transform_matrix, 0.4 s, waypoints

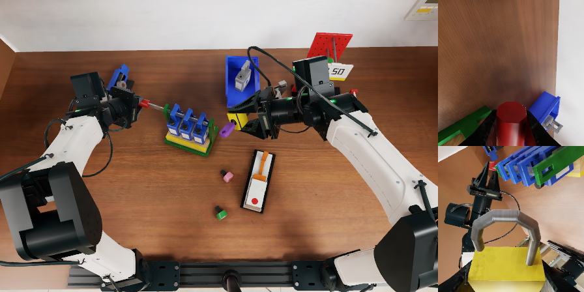R 349 -4 237, 10 90 -43, -53 -32 -78, 44. L 470 277 116, 65 -29 -70, 66 -24 71, 21. Camera 56 36 790, 37 1 -93, -1 -100 -1
right matrix: 0.841 -0.532 0.098 0.349 -0.308 -0.321 0.896 -0.004 -0.445 -0.783 -0.434 0.237; gripper: 0.044
left matrix: 0.375 0.659 0.652 0.470 0.926 -0.240 -0.290 0.277 -0.034 0.713 -0.701 0.116; gripper: 0.021

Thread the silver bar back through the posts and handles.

right matrix: 0.837 -0.539 0.096 0.350 -0.307 -0.317 0.897 -0.003 -0.453 -0.780 -0.431 0.238; gripper: 0.030
left matrix: 0.368 0.652 0.663 0.466 0.930 -0.253 -0.266 0.273 -0.006 0.715 -0.700 0.118; gripper: 0.008
